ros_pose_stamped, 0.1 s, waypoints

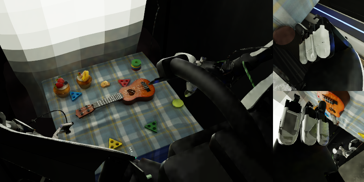R 399 -218 72, 2 41 -91, -86 -46 -22, 93, tips 37 135 71, 40 13 87, 26 79 3, 39 82 -12, 57 74 -22. L 235 244 15, 1 1 -100, -72 -69 -1, 52, tips 22 -111 82, 23 -38 88, 19 -76 14, 35 -75 4, 52 -75 -7. Camera -245 248 857, 62 -29 -73, -42 -91 0
right_pose: {position: {x: 0.3992, y: -0.2184, z: 0.0717}, orientation: {x: -0.848, y: 0.485, z: 0.097, w: 0.187}}
right_gripper: {position: 0.0930}
right_thumb: {thumb_x: 0.0365, thumb_y: 0.1353, thumb_z: 0.0708}
right_index: {index_x: 0.0396, index_y: 0.0135, index_z: 0.0872}
right_middle: {middle_x: 0.0259, middle_y: 0.0794, middle_z: 0.0034}
right_ring: {ring_x: 0.0391, ring_y: 0.0819, ring_z: -0.0121}
right_little: {little_x: 0.0566, little_y: 0.0736, little_z: -0.0216}
left_pose: {position: {x: 0.2351, y: 0.2443, z: 0.0150}, orientation: {x: -0.920, y: 0.392, z: 0.000, w: 0.006}}
left_gripper: {position: 0.0517}
left_thumb: {thumb_x: 0.0217, thumb_y: -0.1110, thumb_z: 0.0822}
left_index: {index_x: 0.0228, index_y: -0.0379, index_z: 0.0885}
left_middle: {middle_x: 0.0187, middle_y: -0.0760, middle_z: 0.0142}
left_ring: {ring_x: 0.0351, ring_y: -0.0754, ring_z: 0.0036}
left_little: {little_x: 0.0518, little_y: -0.0749, little_z: -0.0069}

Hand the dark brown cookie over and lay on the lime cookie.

right_pose: {position: {x: 0.3994, y: -0.2187, z: 0.0717}, orientation: {x: -0.848, y: 0.485, z: 0.097, w: 0.187}}
left_pose: {position: {x: 0.2351, y: 0.2441, z: 0.0155}, orientation: {x: -0.920, y: 0.391, z: -0.002, w: 0.006}}
left_gripper: {position: 0.0579}
left_thumb: {thumb_x: 0.0217, thumb_y: -0.1108, thumb_z: 0.0822}
left_index: {index_x: 0.0228, index_y: -0.0380, index_z: 0.0885}
